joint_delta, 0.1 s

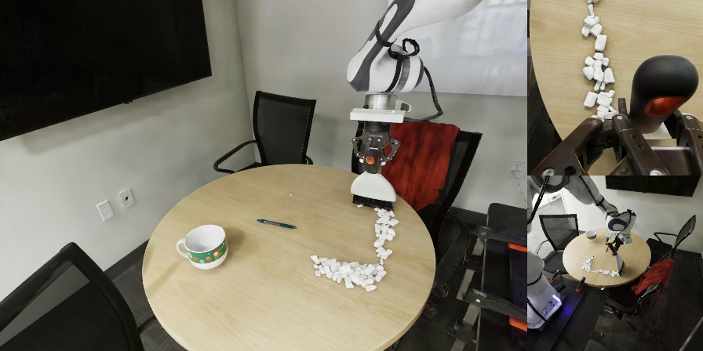R joints -7 32 -25 -114 34 126 31, 497 -236 193, -5 31 -95, 100 8 -3, 39. Camera 296 573 640, 53 -69 -49, -82 -56 -10

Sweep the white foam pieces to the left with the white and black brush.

R539447507418526564541461
